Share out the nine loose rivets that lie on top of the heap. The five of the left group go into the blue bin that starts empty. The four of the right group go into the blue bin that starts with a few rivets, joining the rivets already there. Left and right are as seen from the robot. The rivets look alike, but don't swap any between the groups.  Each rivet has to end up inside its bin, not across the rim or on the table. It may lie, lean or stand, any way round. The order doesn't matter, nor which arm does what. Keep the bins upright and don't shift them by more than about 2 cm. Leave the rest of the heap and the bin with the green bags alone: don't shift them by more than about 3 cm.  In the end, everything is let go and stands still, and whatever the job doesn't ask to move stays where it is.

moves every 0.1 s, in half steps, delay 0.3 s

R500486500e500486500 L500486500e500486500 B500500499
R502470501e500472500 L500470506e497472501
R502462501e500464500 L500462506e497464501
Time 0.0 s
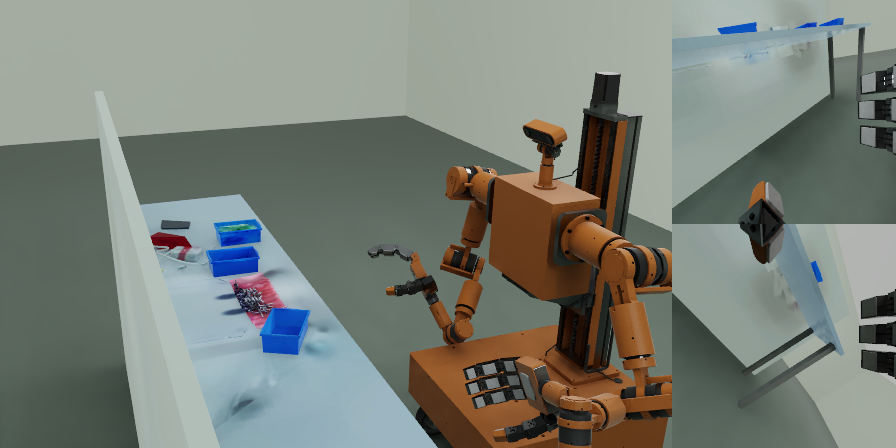C520 R546764826414537465537497407114e631760858 L596759620412534467457468584121e677745614 E500523

R500462500e500464500 L499462504e497464501
R500464500e500464500 L499462502e498464499
R500464500e500464500 L500462500e500464500
R500464500e500464500 L500464500e500464500
R500462500e499464502 L499464502e500464500
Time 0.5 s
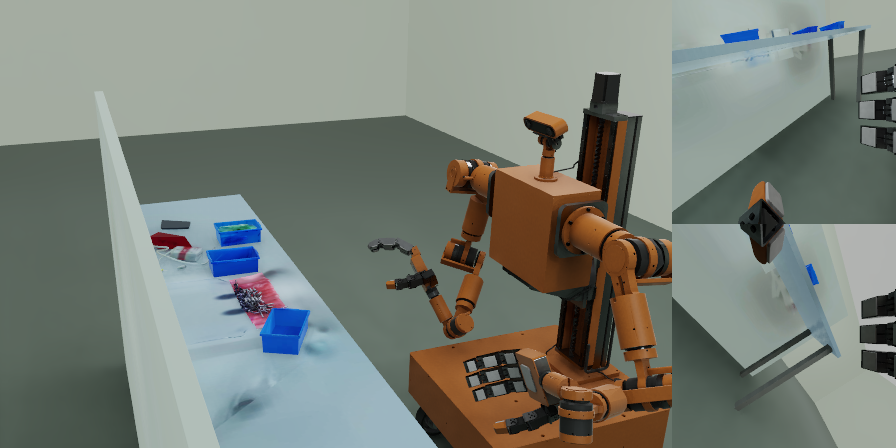C520 R546757826414537465537497407114e632754858 L596753620412534467456469584121e677738614 E500523

R500462500e499464502 L499464502e500464500
R500464500e500464500 L500462500e500464500
R500464500e500464500 L500462500e499464502
R500464500e500462500 L501464503e499464502
R500464500e500464500 L499464502e499464502
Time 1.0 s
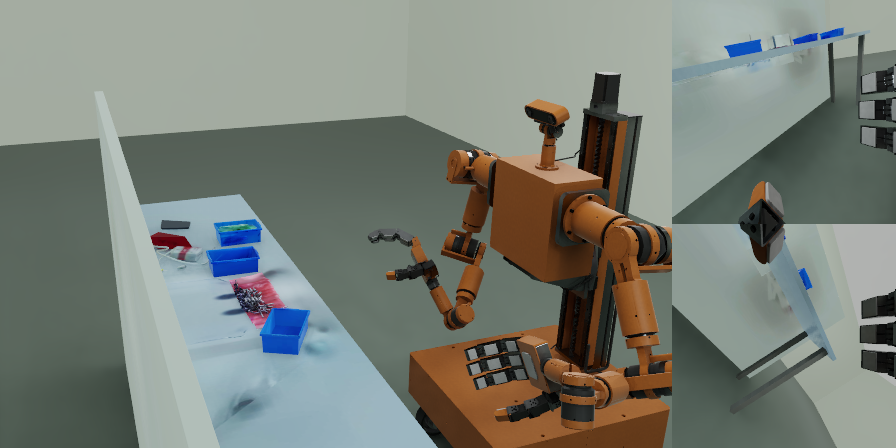C520 R546748826414537465537497407114e632745858 L596744620412534467457469584121e677730614 E500523

R500464500e500464500 L499462502e500464500
R500464500e500464500 L500462500e500464500
R500462500e500464500 L500464500e500464500
R500462500e500462500 L499464502e500464500
R500464500e500464500 L499464502e500464500
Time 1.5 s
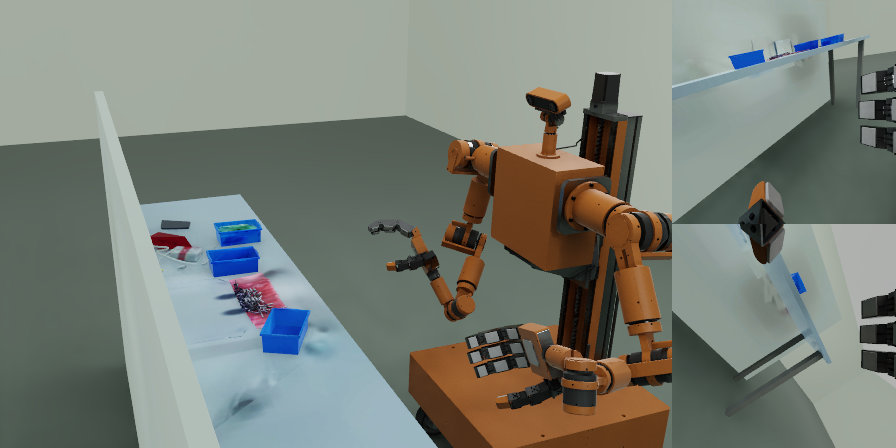C520 R546739826414537465537497407114e632737858 L596735620412534468457468584121e677721613 E500523

R500470500e500470500 L499468502e500470500
R500484500e500484500 L501482503e500484500
R502496501e499490497 L500494500e499492504
Re497490497 Le499494504
Re498494499 Le499496502
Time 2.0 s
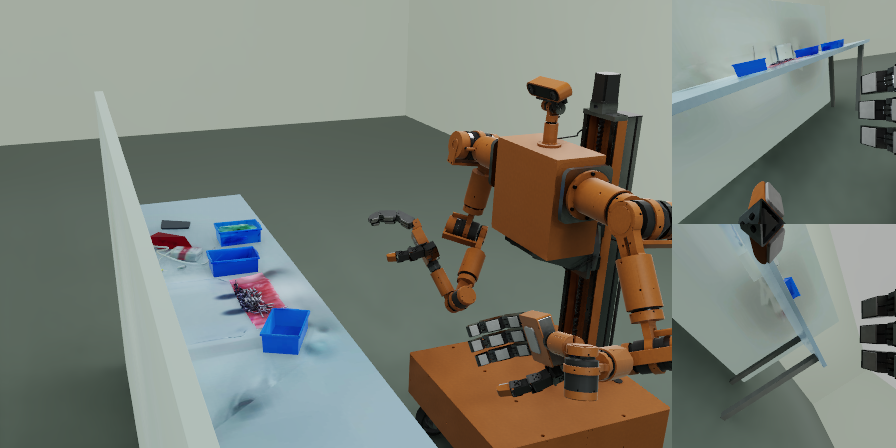C520 R546732826414536464537497407114e632730858 L596728620412535468457468584121e677714613 E500523

Re500500500 Le500500500
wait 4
L491486507503496499493
L481474517508492496493
L461450531517480493500e489498502
L447436541524470487500e484500509
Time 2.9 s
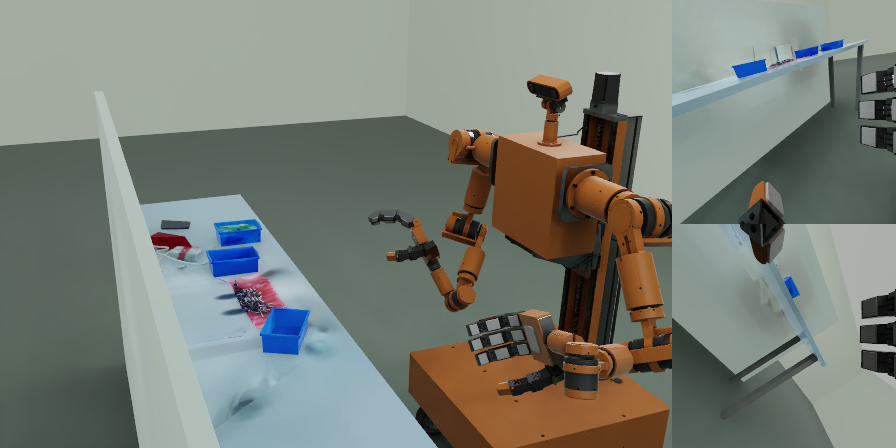C520 R546731827414537465537497407114e632728858 L596727620412535467456469584117e676713614 E500523

L438426548531460484500
L433426552538454477500
L426426552544448477500
L424430552545444476500
L422436553546442472500
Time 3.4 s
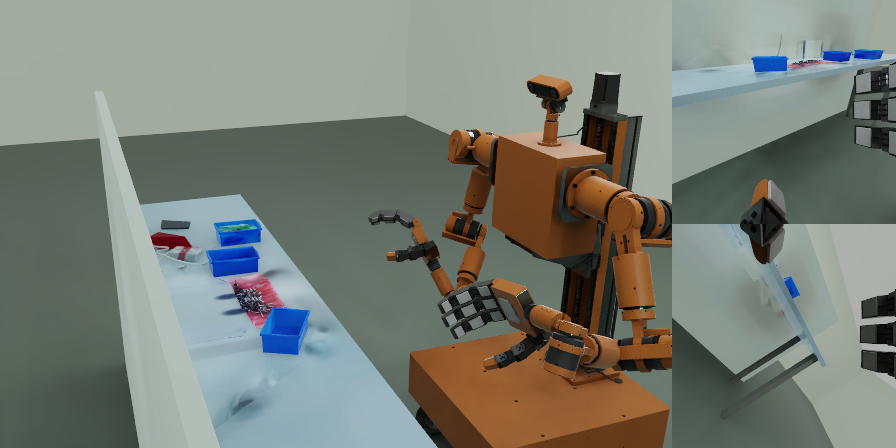C520 R546731827414537465537497407114e632728858 L585714630429555455431461562115e670715619 E500523

L419440554546442472500
L415444553545442474460
L414446550543442475460
L410452549538446475495
L409454548536452477485
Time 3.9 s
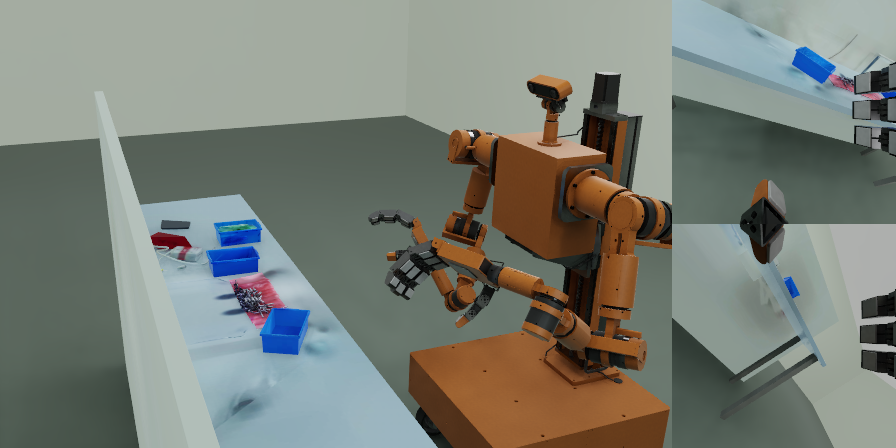C520 R546731827414537465537497407114e632728858 L565698644472587459405470501090e657718637 E500523

L418466541528462482506
L428472536521470488500
L450484527513482492500
L467490516506490496500
L485494507
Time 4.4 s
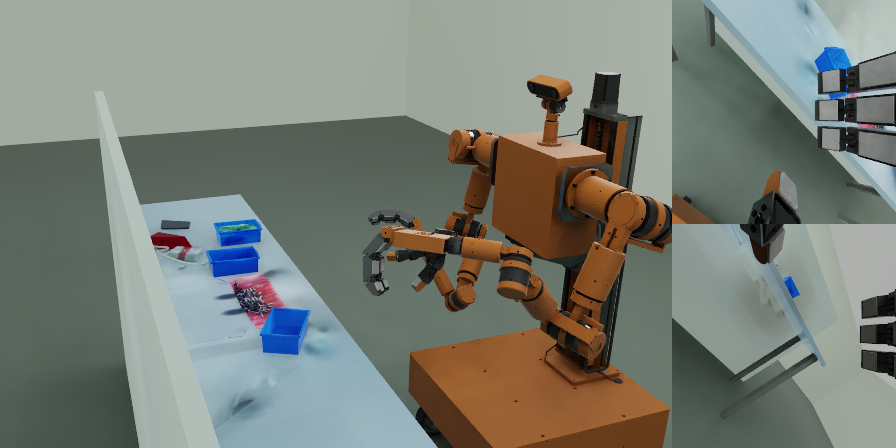C520 R546731827414537465537497407114e632728858 L543687656504599486411497455060e642713656 E500523

L495496502e500498489
Le503500484
hold
hold
B504497500
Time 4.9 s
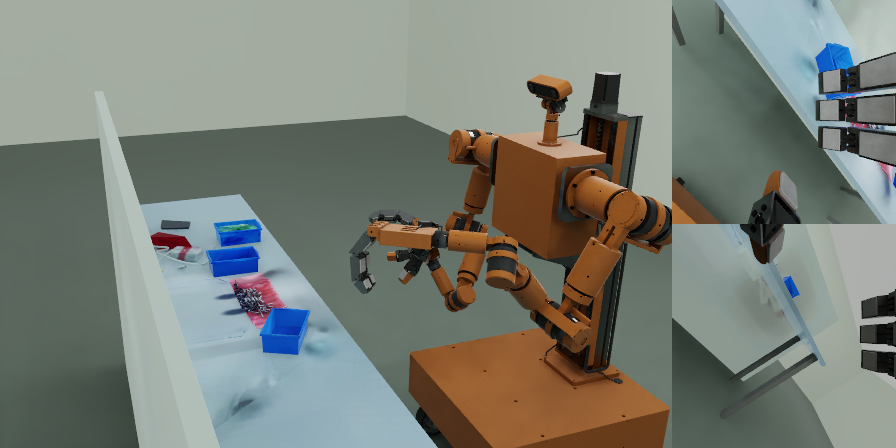C520 R546731827414537465537497407114e632728858 L537686660508599491414502449061e638710662 E500523

B508493500
B511490500
B514487500
B515486500
B515486500
B515486500
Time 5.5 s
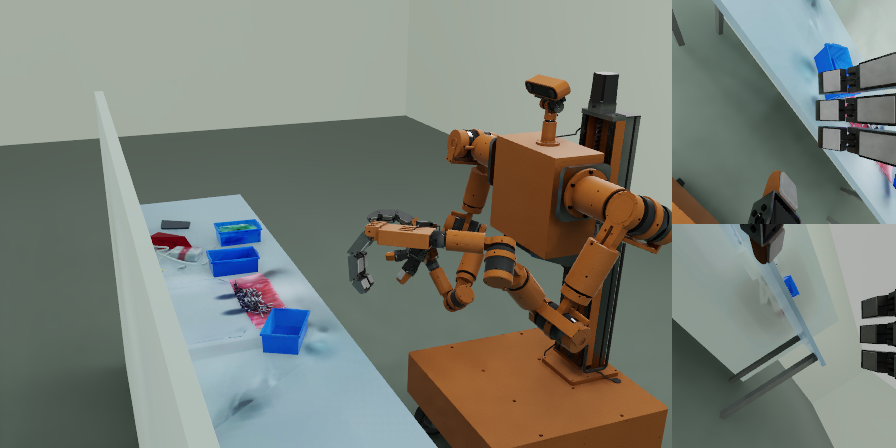C520 R545731827414537465537497407114e631728858 L536686660508599491414502449061e637710661 E500523

B515486500
B515486500
B515486500
B515486500
B515487500
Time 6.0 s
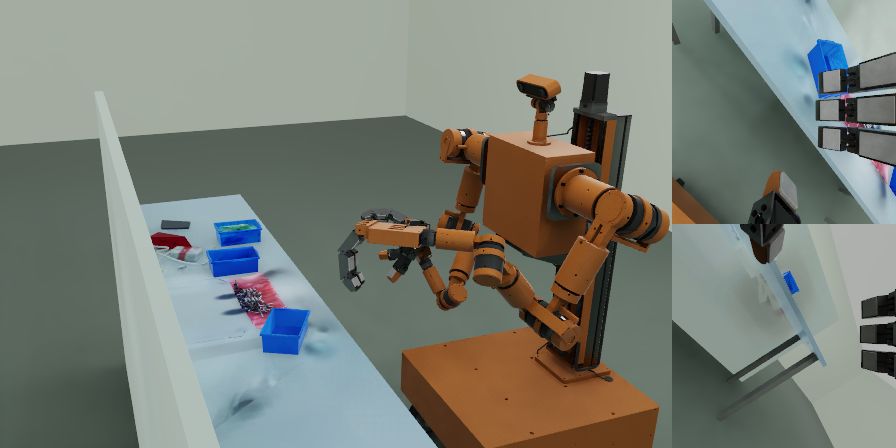C520 R540731830414537465537497407114e625728861 L530686662508599491414502449061e631710664 E500523

B515487500
B515487500
B515486500
B515486500
B515486500
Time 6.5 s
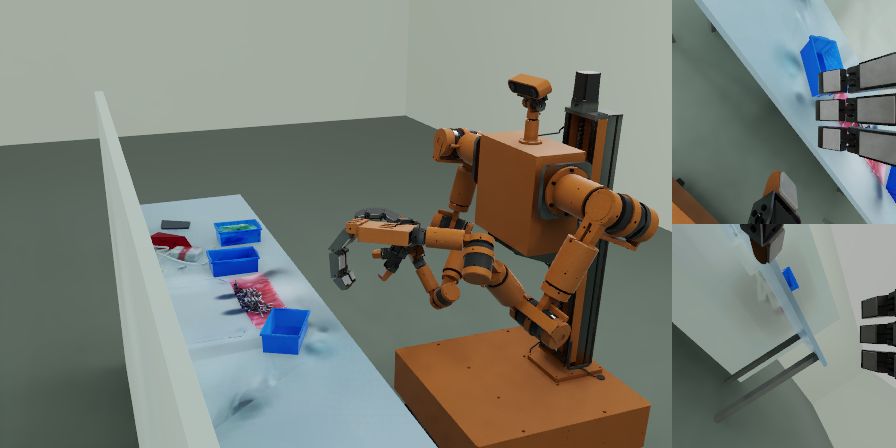C520 R534731832414537465537497407114e619728863 L524686665508599491414502449061e626710666 E500523

B515486500
B515486500
B515486500
B515486500
B515486500
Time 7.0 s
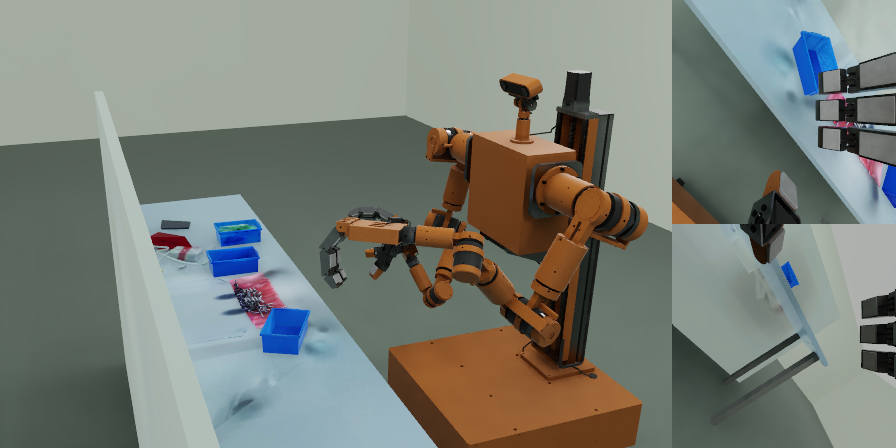C520 R528731835414537465537497407114e613728866 L518686667508599491414502449061e619710669 E500523

B515486500
B515486500
B515486500
B515486500
B515486500
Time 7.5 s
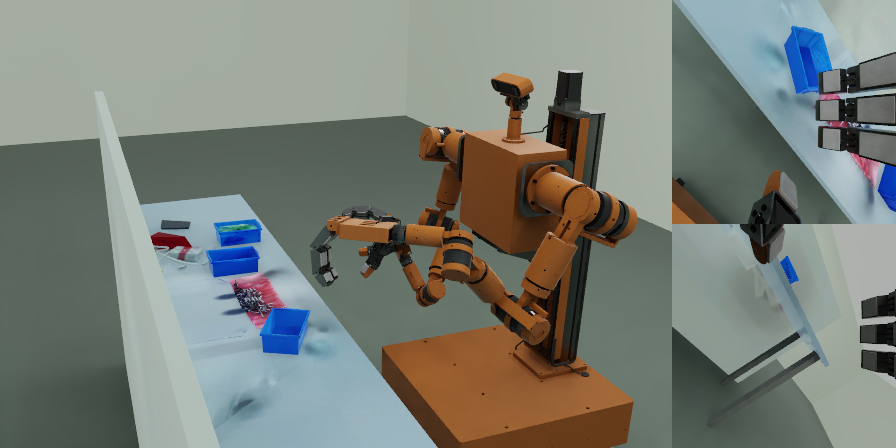C520 R522731837414537465537497407114e608728868 L513686670508599491414502449061e614710671 E500523

B515486500
B515486500
B515486500
B515487500
B515487500
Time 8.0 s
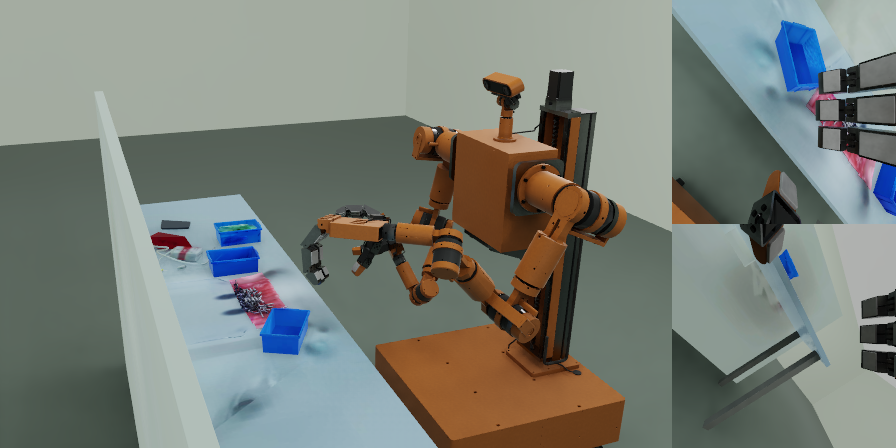C520 R516731840414537465537497407114e602728870 L507686672508599491414502449061e608710673 E500523

B515487500
B515486500
B515486500
B515486500
B516486500
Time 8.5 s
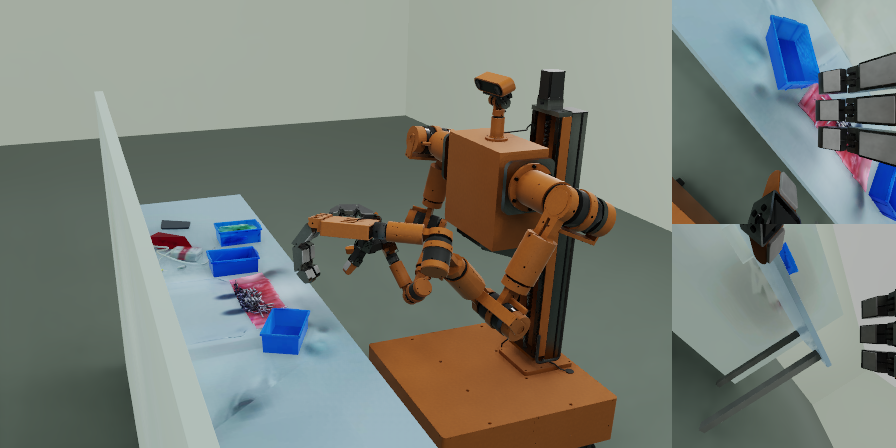C520 R511731842414537465537497407114e596728873 L501686675508599491414502449061e602710676 E500523

B515486500
B515486500
B515486500
B515486500
B515486500
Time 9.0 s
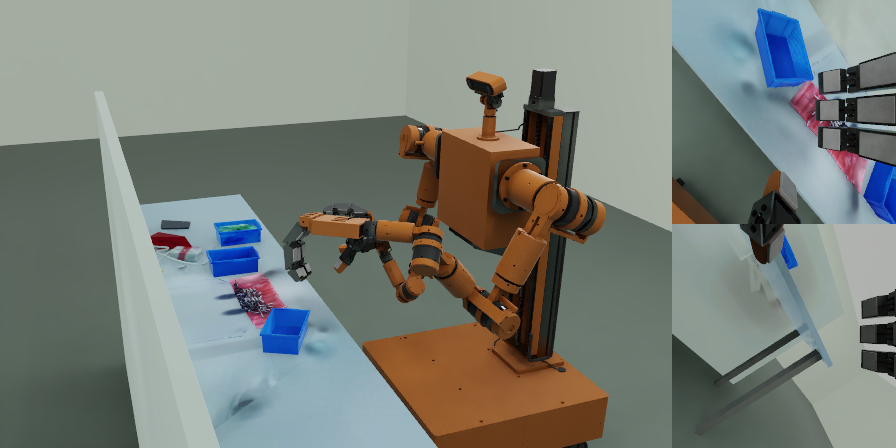C520 R505731845414537465537497407114e590728875 L495686677508599491414502449061e597710678 E500523

B515486500
B515486500
B515486500
B515486500
B515486500
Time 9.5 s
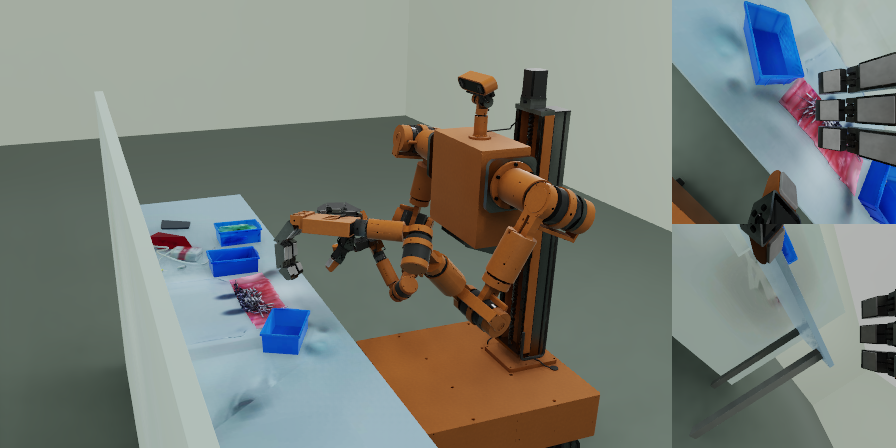C520 R499731847414537465537497407114e585728878 L490686680508599491414502449061e591710681 E500523

B515487500
B515487500
B515487500
B515486500
B515486500
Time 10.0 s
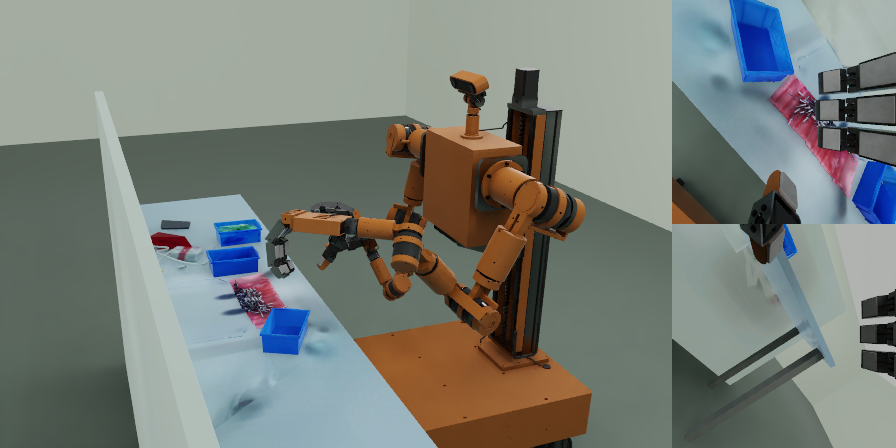C520 R493731849414537465537497407114e579728880 L484686682508599491414502449061e585710683 E500523

B515486500
B516486500
B516486500
B515486500
B515486500
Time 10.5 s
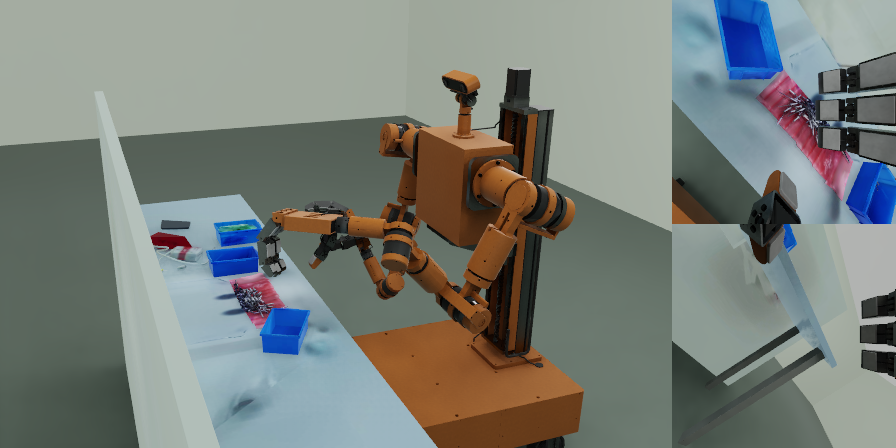C520 R488731852414537465537497407114e573728883 L478686684508599491414502449061e580710686 E500523

B515486500
B515486500
B515486500
B515486500
B515486500
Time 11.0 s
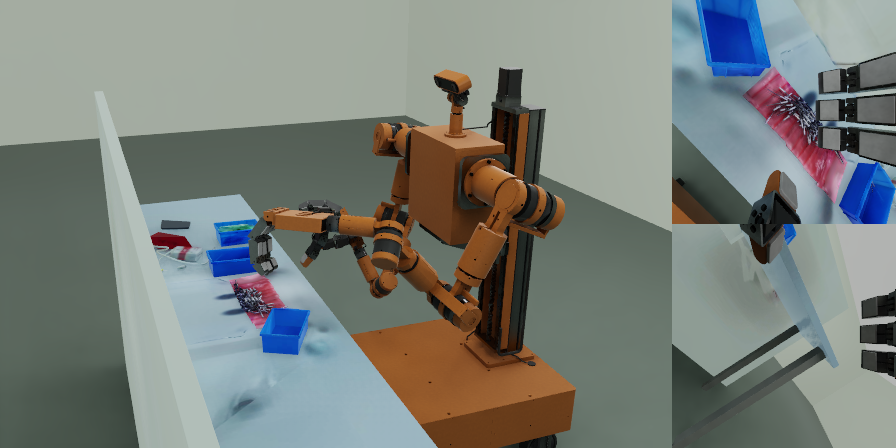C520 R482731854414537465537497407114e568728885 L473686687508599491414502449061e574710688 E500523

B515486500
B515486500
B515486500
B515487500
B515487500
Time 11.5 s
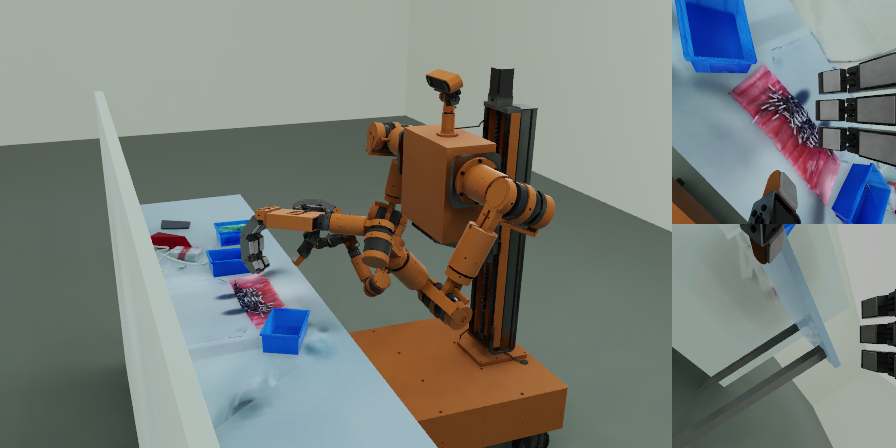C520 R476731857414537465537497407114e562728887 L467686689508599491414502449061e568710690 E500523

B515487500
B515486500
B515486500
B515486500
B515486500
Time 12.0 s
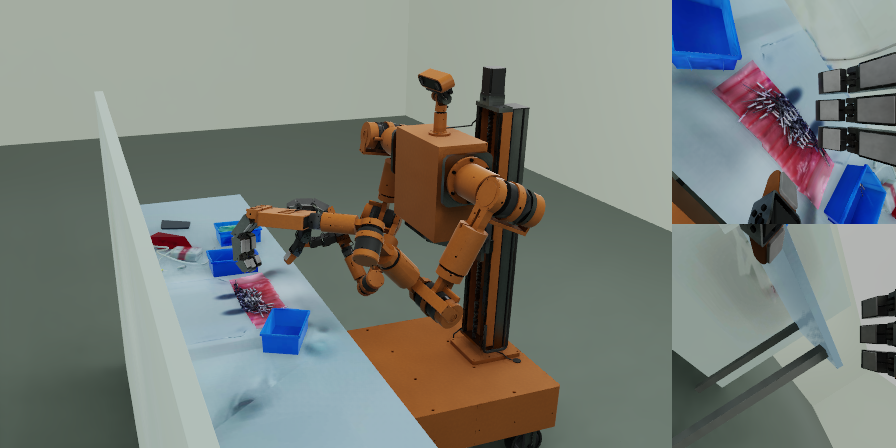C520 R471731859414537465537497407114e556728890 L461686691508599491414502449061e562710693 E500523

B515486500
B515486500
B515486500
B515486500
B515486500
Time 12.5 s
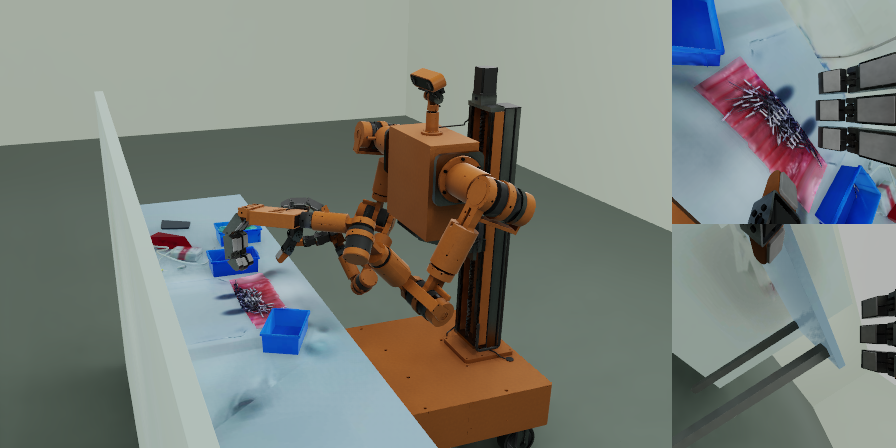C520 R465731861414537465537497407114e550728892 L455686694508599491414502449061e557710695 E500523

B515486500
B515486500
B512490500
B508493500
B504496500
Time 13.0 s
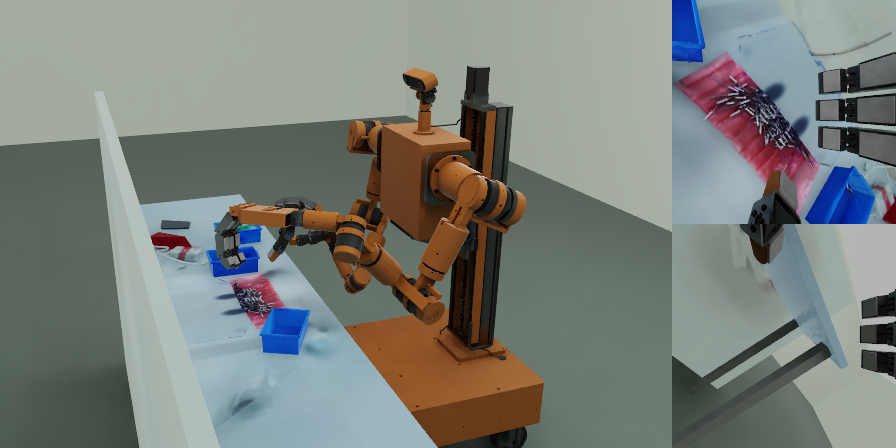C520 R460731864414537465537497407114e545728894 L450686696508599491414502449061e552710697 E500523

hold
hold
hold
L499514496500500500516
L498528493500500500516
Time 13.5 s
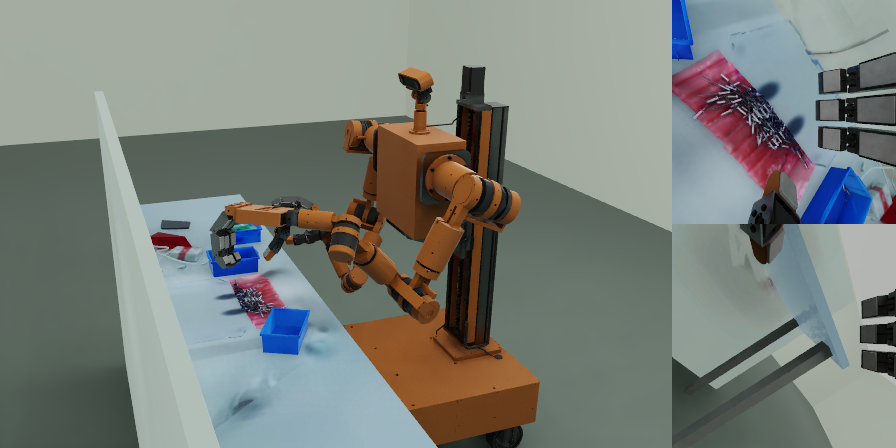C520 R457731865414537465537497407114e542728896 L447686698508599491414502449061e548710699 E500523

L495552490499500502500
L492568487498500506500
L494566492e548530496
L496556494501500503500
L497538497
L498526499
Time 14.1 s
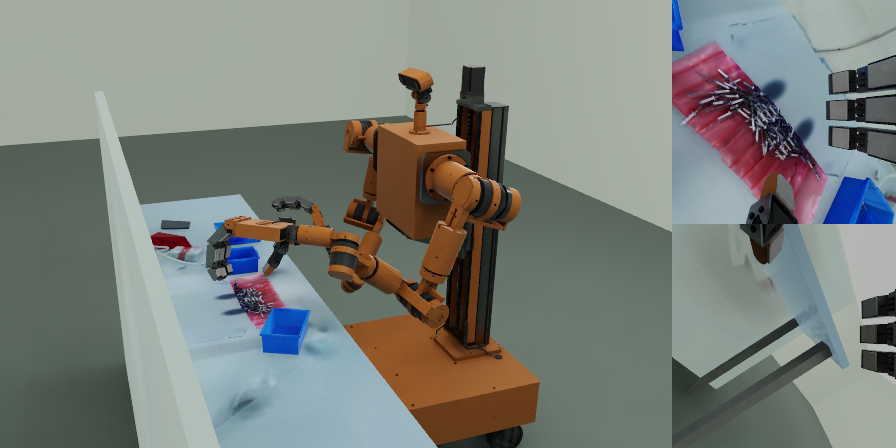C520 R457731865414537465537497407114e542728896 L446697695505599489414499449076e555715699 E500523

L494512498500500500495
L489502496501500498495
L489502496501500496496
L489502494501500496494
L489504494501500496496
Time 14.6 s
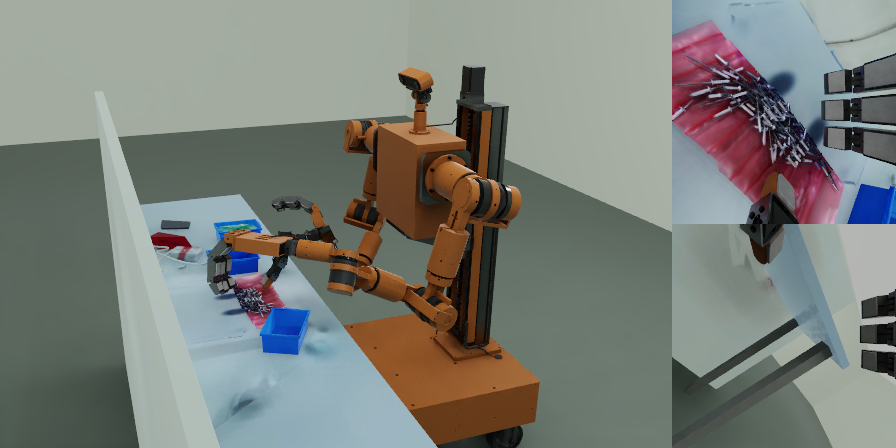C520 R457731865414537465537497407114e542728896 L445704694504599490414498449070e560718699 E500523

L489502496501500498494
L492500497
hold
hold
hold
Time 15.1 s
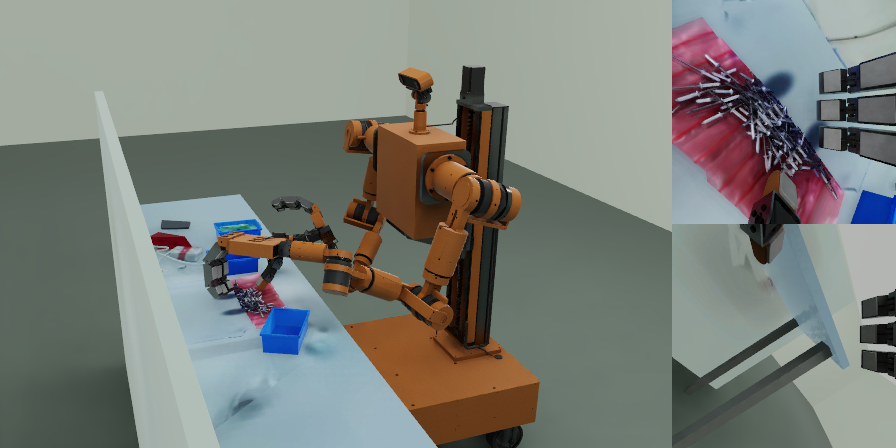C520 R457731865414537465537497407114e542728896 L442705693507599491414501449061e557716698 E500523

hold
L494502498501498498495
L488506498501498496495
L486504497499500496495
L489502496501500496493
L487502493501500496496
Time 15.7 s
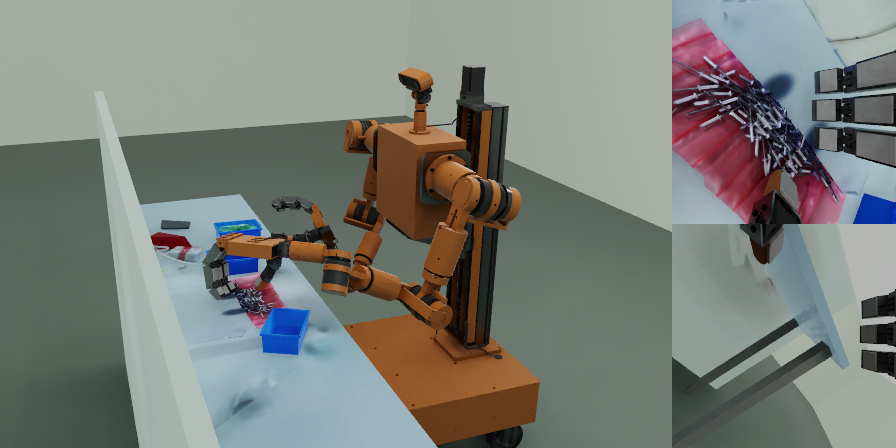C520 R457731865414537465537497407114e542728896 L441706693508599491414502449055e556716697 E500523

L487502495501500496494
L489502496501500496496
L489502494501500496494
L489502496501500496496
L489502496501500496493
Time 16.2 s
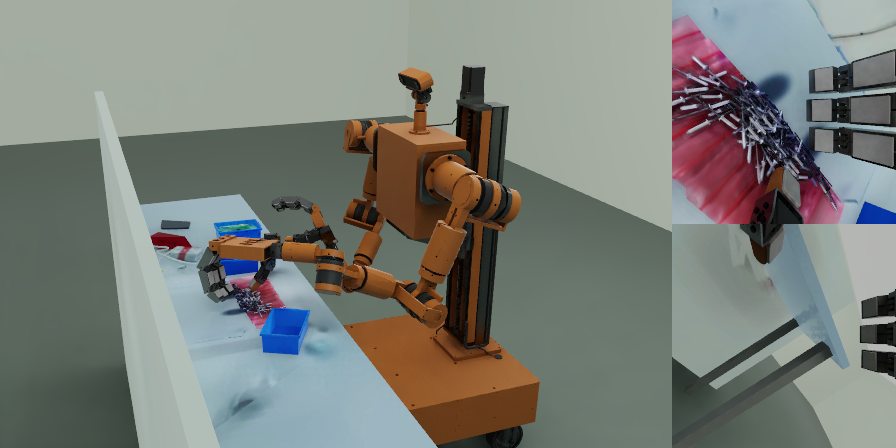C520 R457731865414537465537497407114e542728896 L438707692512599492414506449040e553714696 E500523

L492500497
hold
hold
hold
hold
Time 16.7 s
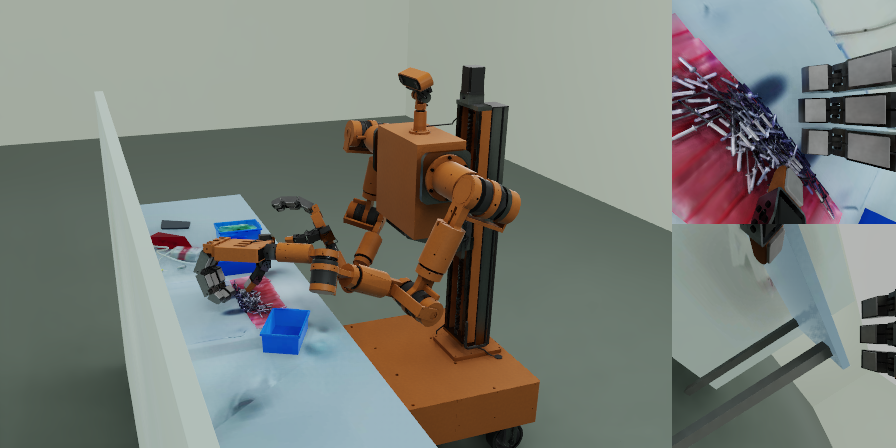C520 R457731865414537465537497407114e542728896 L435708691514599493414509449031e550712695 E500523

hold
L496498499
L494496498499500504500
L496496499
hold
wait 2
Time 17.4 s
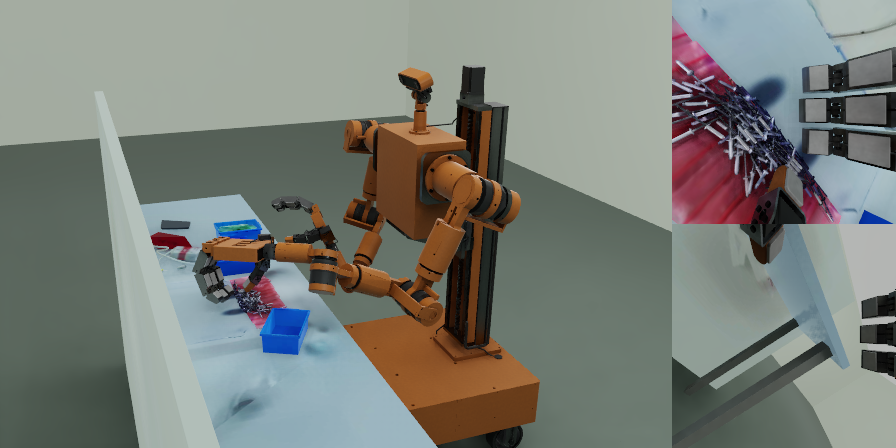C520 R457731865414537465537497407114e542728896 L434707691513599492414507449032e550712695 E500523

L506500506
L511500512
L506506513502500494495
L498510516504500489495
L497510508503500492500
L497510501
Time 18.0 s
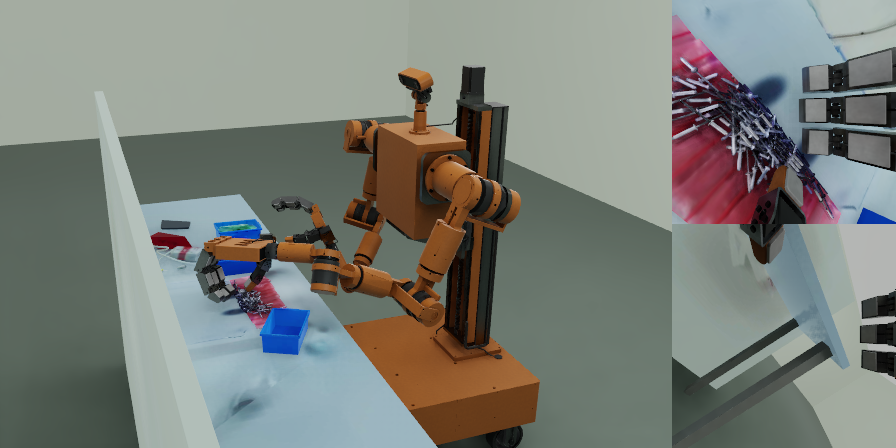C520 R457731865414537465537497407114e542728896 L435707691513599493415507449032e551712696 E500523

L498506499
hold
L501502498500500500495
L501502498500500500495
L502500501
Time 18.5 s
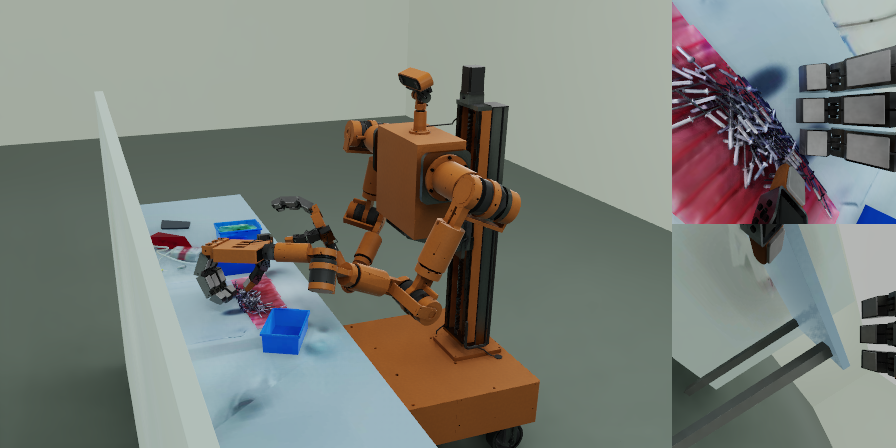C520 R457731865414537465537497407114e542728896 L435709694517598495415512449026e550711697 E500523

hold
hold
hold
hold
hold
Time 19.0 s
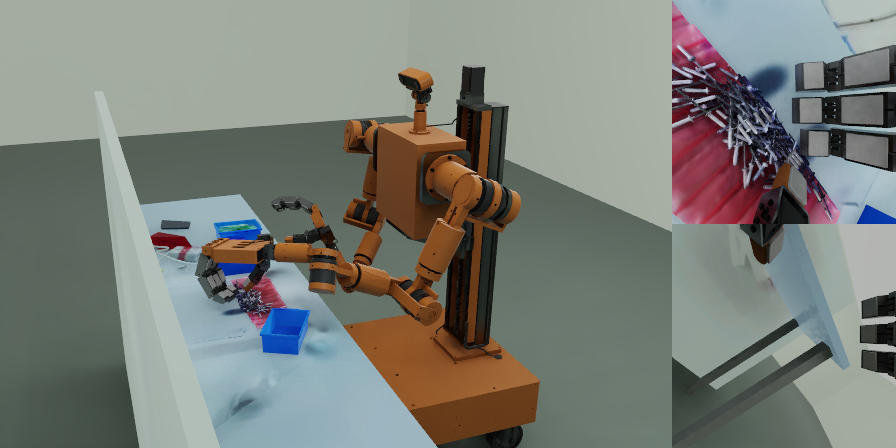C520 R457731865414537465537497407114e542728896 L435709694517598495415512449021e550711697 E500523

L500496500
L500492500
L500492500
L500488500e498498487
L500484500e498496487
L498476499
L497470501
L497476501
L498482499
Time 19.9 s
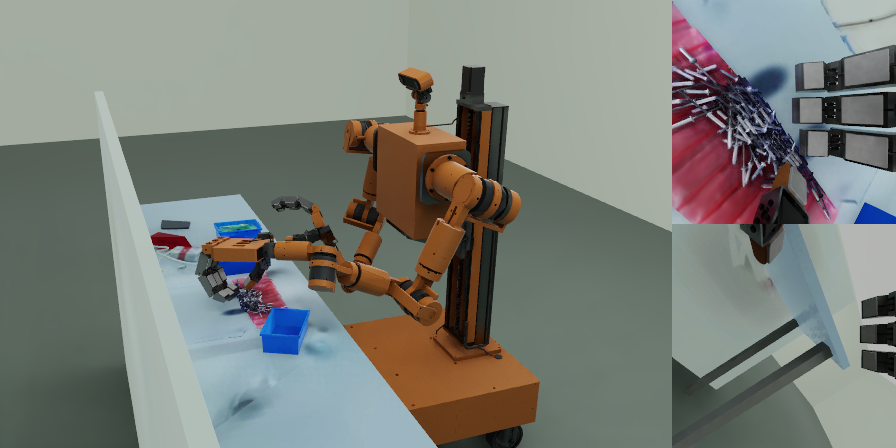C520 R457731865414537465537497407114e542728896 L435707694518598495415513449021e550711695 E500523

L500490500
L500494500
hold
hold
hold
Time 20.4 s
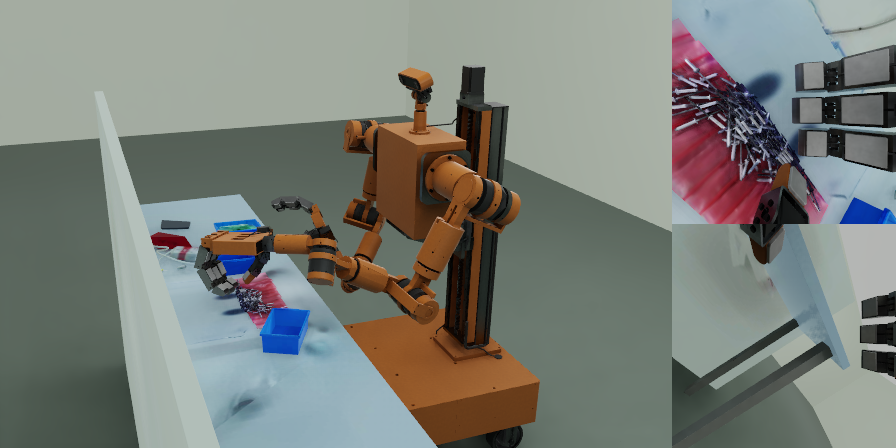C520 R457731865414537465537497407114e542728896 L435703694518598495415512449021e548710694 E500523

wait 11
L498502499496504505511
L498504499494510511511
L502506501497506508500
L504512501
L504516501502500494494
L504518501504500489500
L501516498503500492500
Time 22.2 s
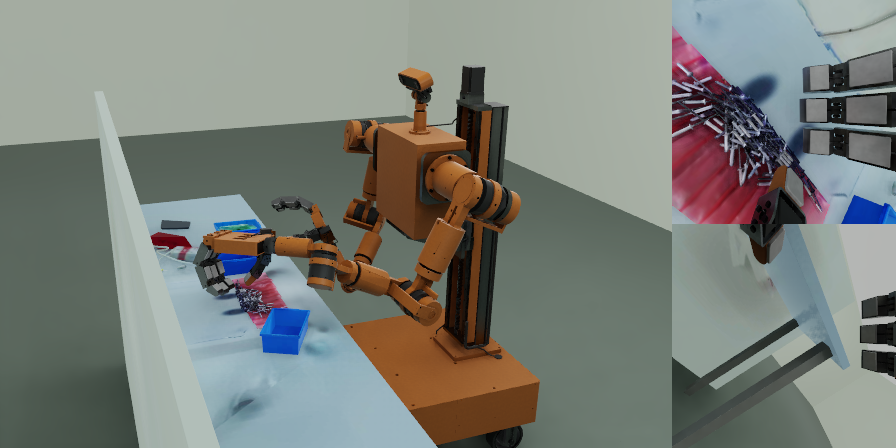C520 R457731865414537465537497407114e542728896 L435704693513599492413507452032e549711693 E500523

L499512497
L498512499
L499512502
L499506502
hold
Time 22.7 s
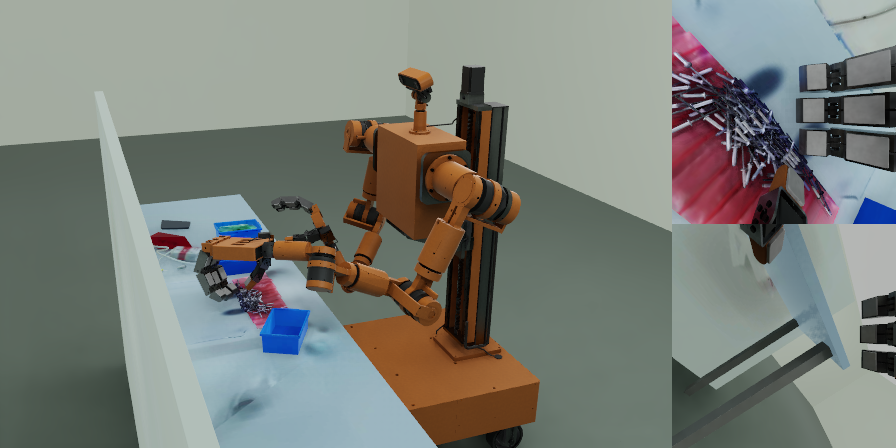C520 R457731865414537465537497407114e542728896 L436708694517598493413512452026e549711693 E500523

hold
hold
L501502498500500500495
L501500498500500500495
hold
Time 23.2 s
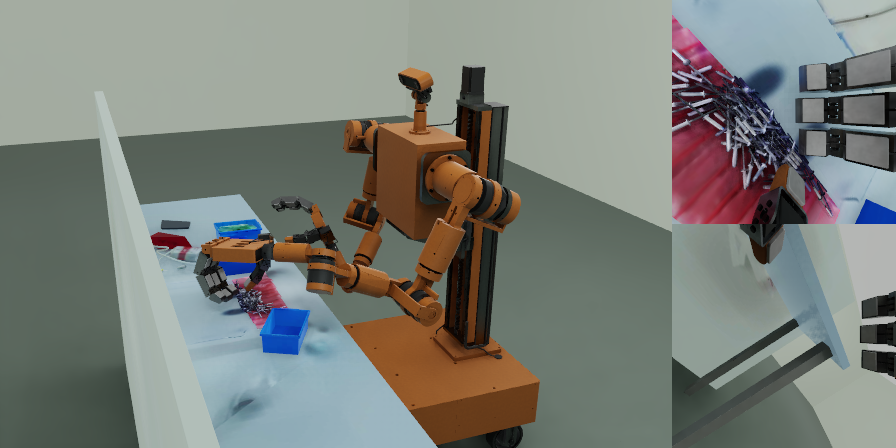C520 R457731865414537465537497407114e542728896 L435708694517598494413512452026e550711694 E500523

hold
hold
hold
hold
hold
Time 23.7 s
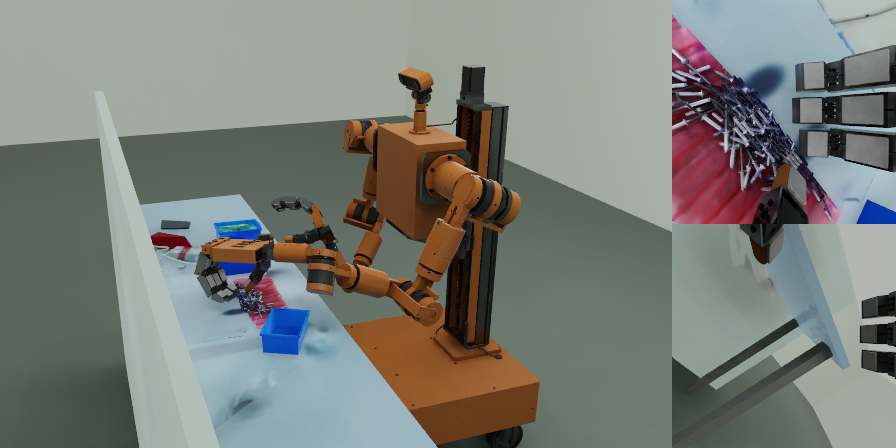C520 R457731865414537465537497407114e542728896 L435709694517598494413512452021e550711694 E500523

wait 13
L500500500500500500506
L500502500500500500506
hold
hold
L500500500500500500492
L500500500500500500493
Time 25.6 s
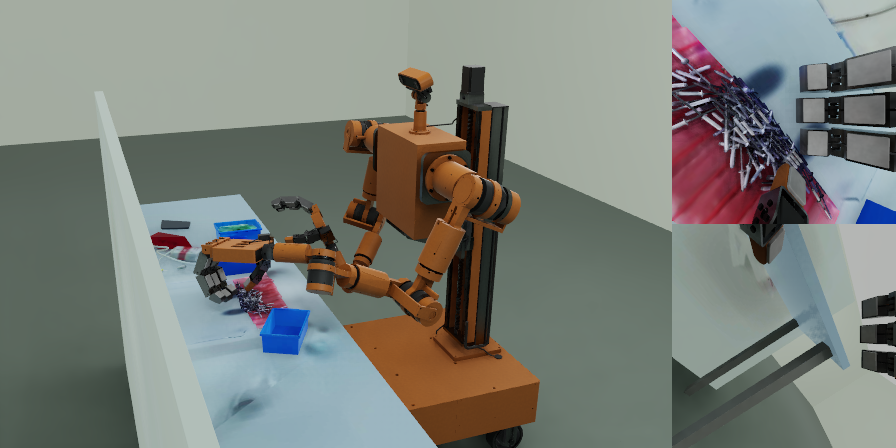C520 R457731865414537465537497407114e542728896 L435709694516598494413512452026e550711694 E500523

hold
hold
hold
hold
hold
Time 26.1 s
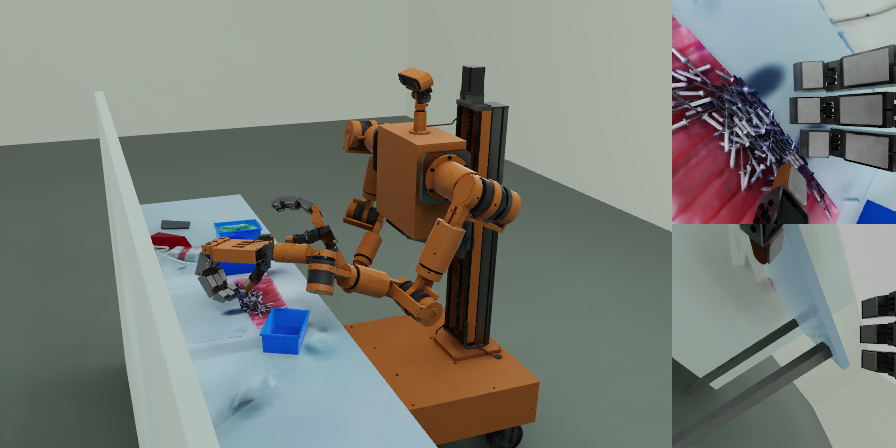C520 R457731865414537465537497407114e542728896 L435709694517598494413512452018e550711694 E500523

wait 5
L500500500501500496500
L500500500501500492500
L501498498501500490500
L501498498503500491500
L499494497
L498492499
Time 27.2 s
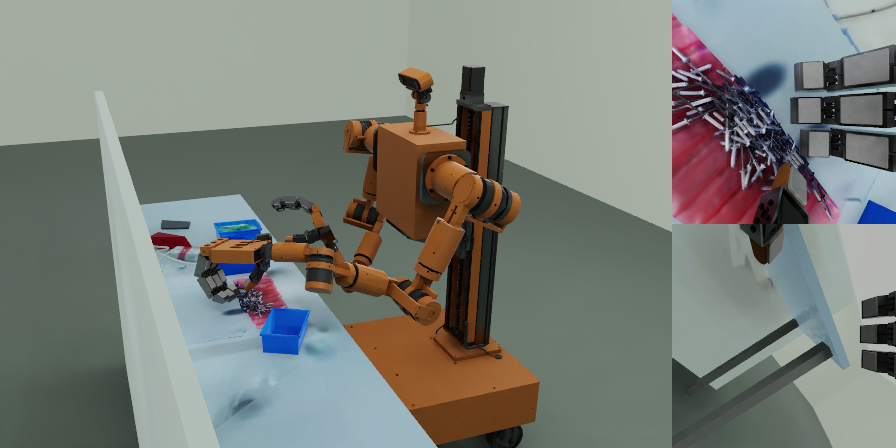C520 R456731865414537465537497407114e542728896 L435709694520598495414516452019e549710693 E500523

L500490500
L500488500
L500480500
L499476502
L499480502
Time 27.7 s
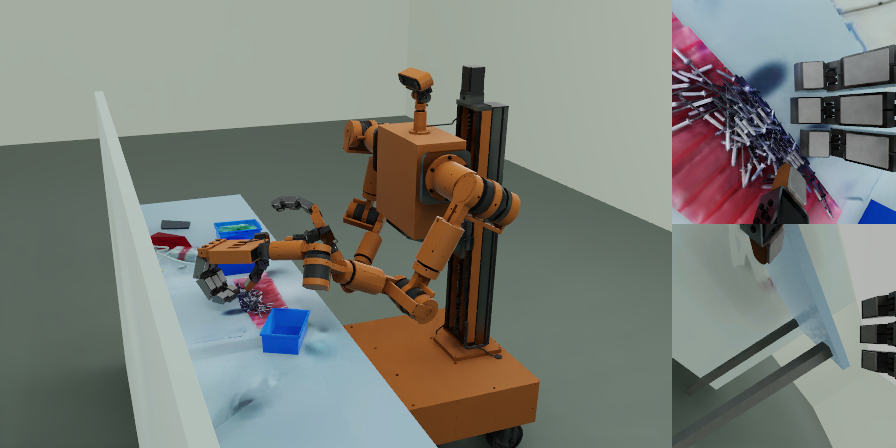C520 R456731865414537465537497407114e542728896 L436709694524597496414519453019e547708692 E500523

L499484502
L500490500
L498494499
hold
hold
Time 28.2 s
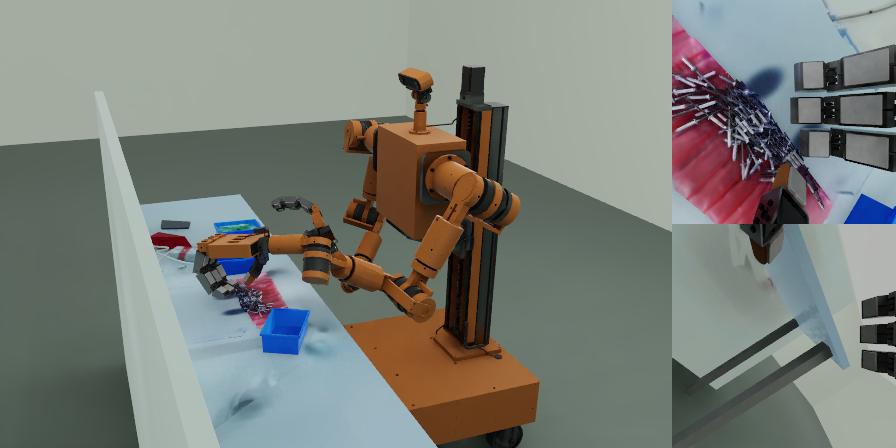C520 R456731865414537465537497407114e542728896 L436705694524597496414520453019e545707692 E500523

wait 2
L500492500
L500488500
L499476502
L499466504
L499454510499500504500
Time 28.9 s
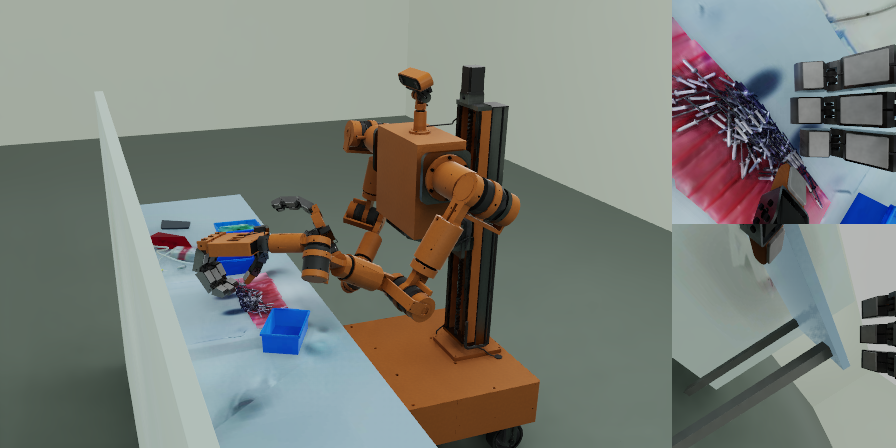C520 R456731865414537465537497407114e542728896 L435704694524597496414519453019e544706691 E500523

L497448516498502506500
L491450533497502508500
L486454546495500509500
L483474560494500511500
L483494566494502511500
